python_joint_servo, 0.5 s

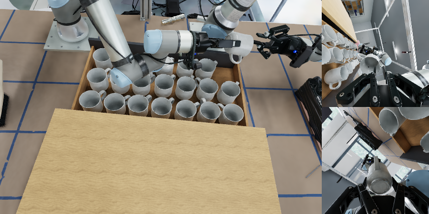R joints 128 -51 103 -219 -29 127, 302 325 265, -15 98 -11, -74 -19 -64, 75. L joints -24 -107 -115 -151 66 -251, 290 414 280, 3 -98 21, -25 20 95, 26. Camera 878 14 795, -49 7 -87, 2 100 7
right.servo_j([2.233, -0.884, 1.794, -3.819, -0.513, 2.222])
right.gripper.move(0.075)
left.servo_j([-0.423, -1.873, -2.009, -2.633, 1.147, -4.383])
left.gripper.move(0.026)

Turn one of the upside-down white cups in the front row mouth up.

right.servo_j([2.230, -0.861, 1.779, -3.894, -0.504, 2.270])
right.gripper.move(0.035)
left.servo_j([-0.425, -1.872, -2.010, -2.633, 1.145, -4.383])
